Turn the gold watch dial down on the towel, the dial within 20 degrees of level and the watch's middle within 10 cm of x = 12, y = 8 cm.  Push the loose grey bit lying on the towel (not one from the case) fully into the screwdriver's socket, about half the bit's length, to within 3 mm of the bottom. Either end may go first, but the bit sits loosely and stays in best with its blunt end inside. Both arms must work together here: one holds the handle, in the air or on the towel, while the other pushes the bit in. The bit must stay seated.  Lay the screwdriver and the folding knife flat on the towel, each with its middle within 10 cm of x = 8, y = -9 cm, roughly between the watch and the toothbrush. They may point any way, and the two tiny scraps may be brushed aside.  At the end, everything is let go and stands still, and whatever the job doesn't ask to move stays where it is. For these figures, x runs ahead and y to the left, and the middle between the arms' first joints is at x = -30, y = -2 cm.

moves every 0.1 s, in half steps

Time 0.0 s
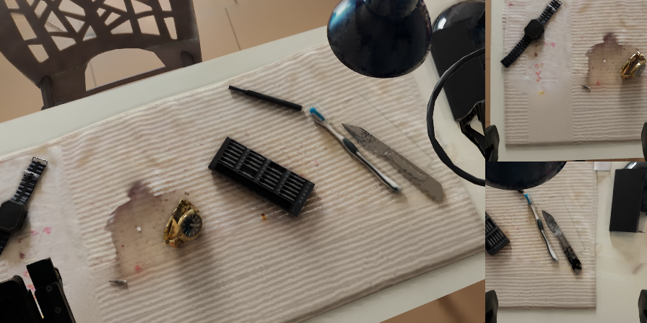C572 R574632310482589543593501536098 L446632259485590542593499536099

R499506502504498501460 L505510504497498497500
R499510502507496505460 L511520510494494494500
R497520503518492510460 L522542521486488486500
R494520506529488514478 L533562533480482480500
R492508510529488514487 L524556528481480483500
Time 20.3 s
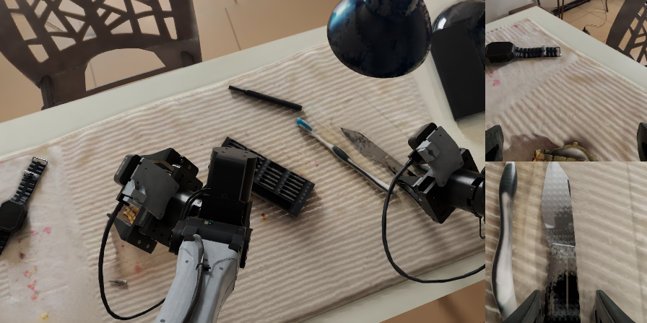C572 R568705315452574546569500573038 L460685299420547538540494591092

L493516436478486443500
L496516435478486441493
L496518433478486441493
L497518431480486442486
L499516430480486442486
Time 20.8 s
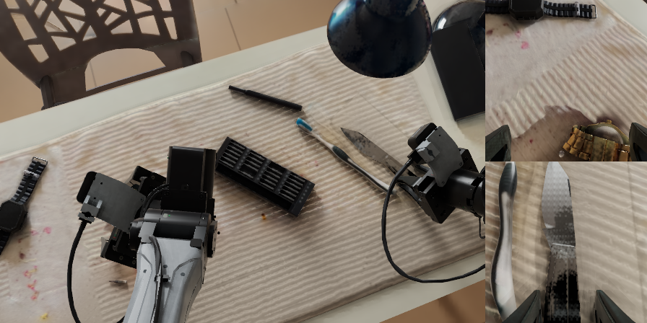C572 R568705315452575546569500573038 L457687290437573525529493595078

L503514431481488440486
L506510434483488441486
L508508435483488441486
L510508436483488441486
L512506436483490439486
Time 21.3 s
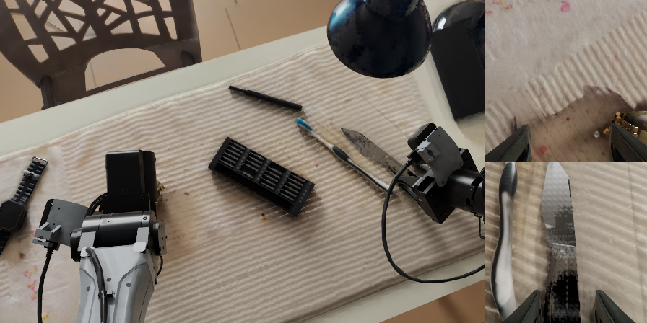C572 R568705315452575546568500573038 L454690280462592513517493598052

L513504434483490439486
L516502436483492441486
L519502441484494443486
L522498455488498455486
L523508464491500465486
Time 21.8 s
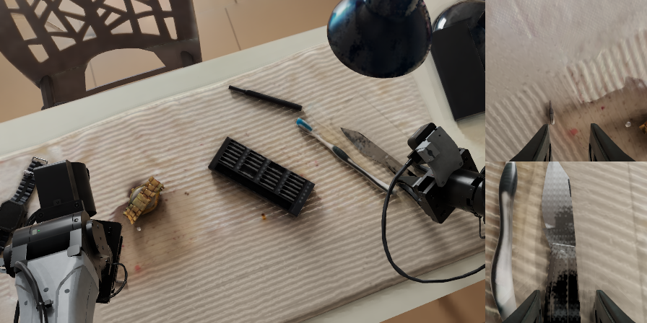C572 R568705315452575546568500573038 L452691272489599505507496600026

L523516470490502473487
L520520473491500478493
L516524472490498480500
L514524471489498483500
L514528471488500485500
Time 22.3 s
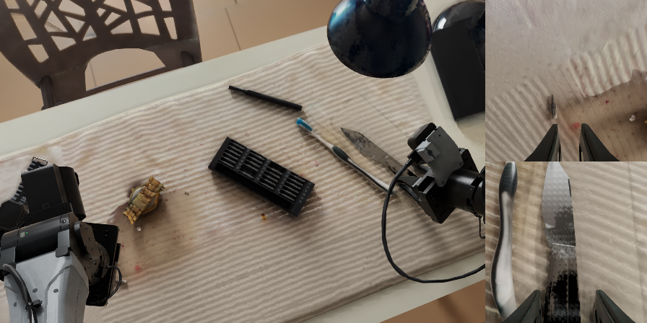C572 R568705315452575546568500573038 L453693272496600505507496600016

L516530474489500488500
L515534476491500488500
L512528477491500490500
L512522479493500491500
L512516479493498491500
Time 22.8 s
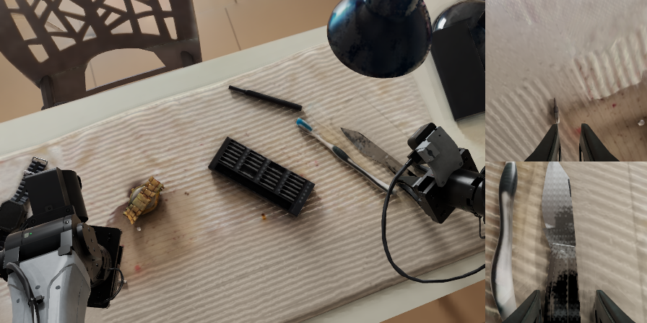C572 R568705315452575546568500573038 L453696271497600504508497600016

L512514479493498491500
L512512477491498490500
L512512477491498490500
L510512478493498491500
L509510480492500493500
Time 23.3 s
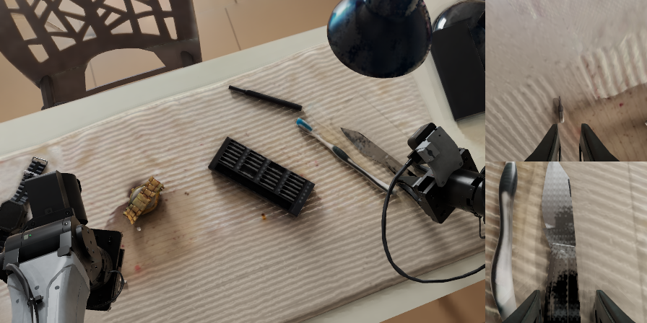C572 R568705315452575546568500573038 L454697269500600502507498600016

L507504487495500496500
L504500495
hold
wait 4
R500502500
R500502500499500502492
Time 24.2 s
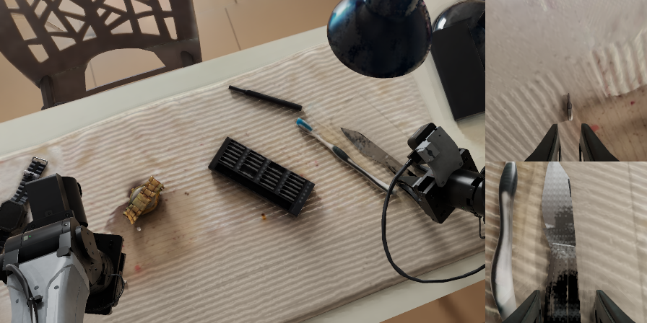C572 R568705315452575546568500573037 L454697268501600500507500600016

R500502500499500502492
R499500502500500500483
R499500502500500500483
R502500501500500500484
R502500501500500500485
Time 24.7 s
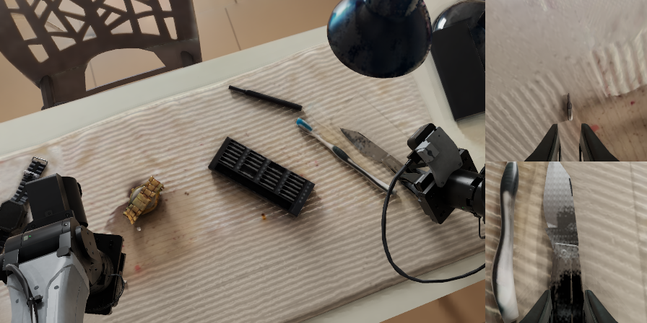C572 R568706315451575545568500573024 L454697268501600500507500600016

R502500501500500500492
R502500501500500500492
R502500501500500500492
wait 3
R500496500
R500492500
R500480500
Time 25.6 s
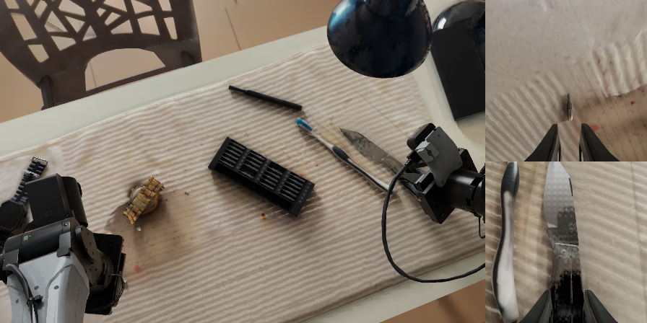C572 R568705315451575545568500573024 L454697268501600500507500600016

R500468500
R500452500503500503490
R499438504509500505490
R498442506509500505490
R498452506509500505490
